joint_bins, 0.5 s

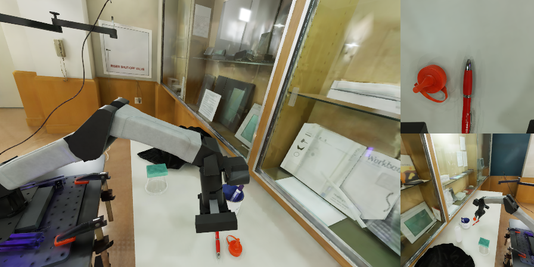R joints -22 150 132 -60 7 92, 524 -184 89, 15 -20 -97, -89 39 -21, 27. Camera 283 -463 527, 43 80 -41, 90 -42 13

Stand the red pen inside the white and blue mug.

126 134 140 123 129 128 95
